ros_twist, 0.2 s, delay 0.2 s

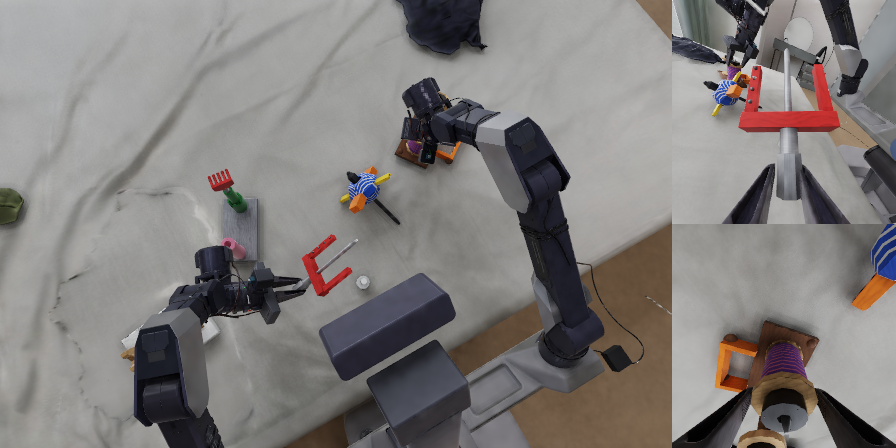R 492 -365 97, 29 -20 -94, 62 78 3, 59. L 321 64 132, -27 -82 -50, -93 10 35, 21. Camera 222 29 1070, 19 -11 -98, -50 -87 0

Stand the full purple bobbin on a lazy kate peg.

right_twist: {linear: {x: 0.000, y: 0.002, z: -0.010}, angular: {x: 0.00, y: 0.00, z: 0.00}}
right_gripper: {position: 0.074}
left_twist: {linear: {x: 0.000, y: 0.000, z: 0.000}, angular: {x: 0.00, y: 0.00, z: 0.00}}
left_gripper: {position: 0.000}
